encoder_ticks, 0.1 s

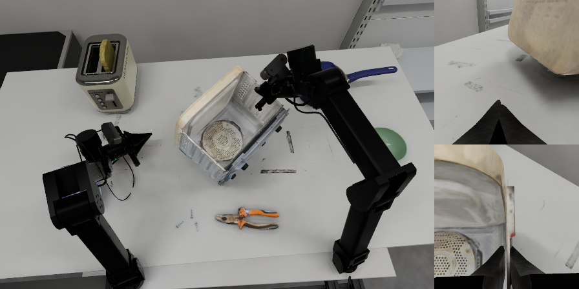R joints 19 114 117 -51 -20 -18, 473 -95 219, 53 53 -66, 70 -71 0, 3. L joints 17 112 53 34 75 26, 427 268 72, 49 -86 -14, -87 -49 1, 0. Camera -41 53 857, 47 -2 -88, -7 -100 -2
2264,3345,3383,1470,1816,1841,3,2241,3320,2650,2436,2900,2348,0

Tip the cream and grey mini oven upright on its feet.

2257,3385,3415,1473,1727,1774,0,2241,3320,2650,2436,2900,2348,0
